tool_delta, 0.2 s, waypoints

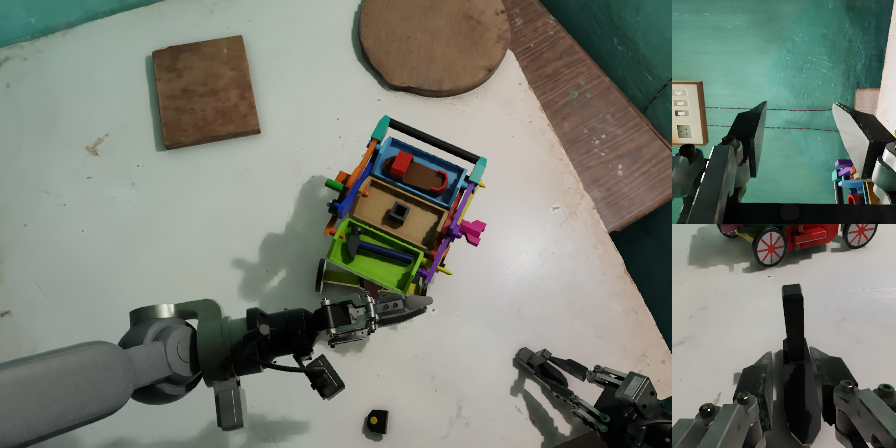R 295 886 99, -69 48 53, 61 0 79, 29. L 94 690 146, 98 -1 20, 1 100 1, 48. Camera 922, 0 94 33, 100 0 0

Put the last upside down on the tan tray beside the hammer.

R500504507500500499499 L500500500500500500501
